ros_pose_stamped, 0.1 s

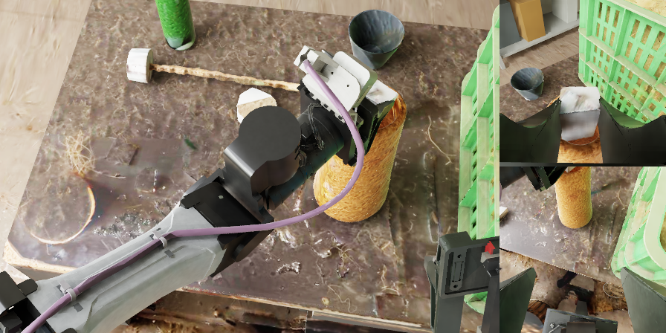R 154 -203 368, 85 15 -50, 18 -98 0, 87. L 374 -140 283, 70 -71 3, -71 -70 3, 32. Camera -3 -17 868, 44 4 -90, 2 -100 -3
right_pose: {position: {x: 0.1535, y: -0.2025, z: 0.3681}, orientation: {x: -0.863, y: -0.078, z: -0.497, w: 0.044}}
right_gripper: {position: 0.0870}
left_pose: {position: {x: 0.3737, y: -0.1397, z: 0.2827}, orientation: {x: 0.647, y: -0.257, z: 0.657, w: 0.288}}
left_gripper: {position: 0.0319}

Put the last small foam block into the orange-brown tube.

right_pose: {position: {x: 0.1534, y: -0.2025, z: 0.3679}, orientation: {x: -0.864, y: -0.078, z: -0.496, w: 0.043}}
left_pose: {position: {x: 0.3737, y: -0.1397, z: 0.2815}, orientation: {x: 0.648, y: -0.257, z: 0.657, w: 0.287}}
left_gripper: {position: 0.0534}
